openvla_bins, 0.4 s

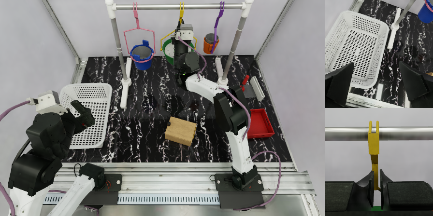R 74 -357 738, 0 -99 -12, 100 0 -1, 9. L -300 22 626, -17 -63 76, 94 -33 -6, 85. Camera 850, -2 -51 -86

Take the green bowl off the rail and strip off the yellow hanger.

128 123 109 128 128 128 0 128 128 128 128 128 128 255
